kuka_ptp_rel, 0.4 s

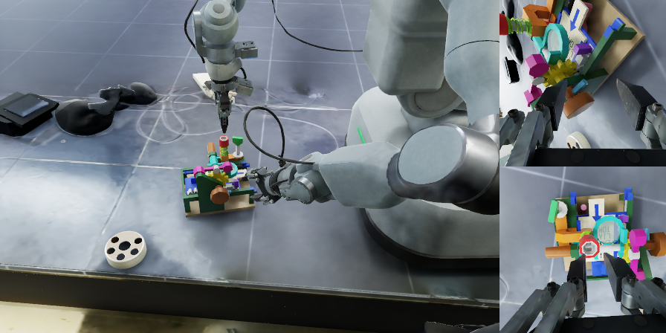R joints 22 65 -85 92 -22 25 -57, 425 -50 229, 1 4 -100, -16 99 4, 21. L joints 34 -33 59 -99 37 10 -1, 362 90 127, 50 -57 -65, -50 42 -76, 53. Camera 368 863 873, -1 -76 -65, -100 2 0

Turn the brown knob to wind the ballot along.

R: PTP_REL {A1 -0.07, A2 1.63, A3 -1.53, A4 -1.51, A5 -0.13, A6 0.04, A7 0.56}
R: GRIP(20.1)
L: PTP_REL {A1 6.78, A2 -0.67, A3 -3.10, A4 8.37, A5 -6.76, A6 -5.44, A7 -19.31}
L: GRIP(59.2)
